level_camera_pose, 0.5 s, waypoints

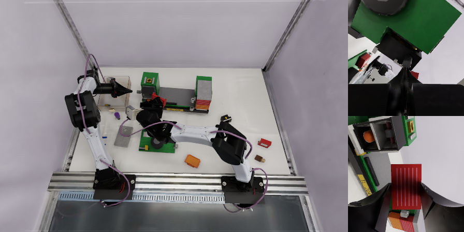R -89 756 509, -21 25 94, 18 -94 29, 46. L -244 813 627, 89 35 29, 14 -82 56, 0. Camera 956, 0 87 50, 100 1 0
R478689377479525594518406529046 L439703407589535529514418556000

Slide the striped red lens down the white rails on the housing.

R477692371481522596511404524000
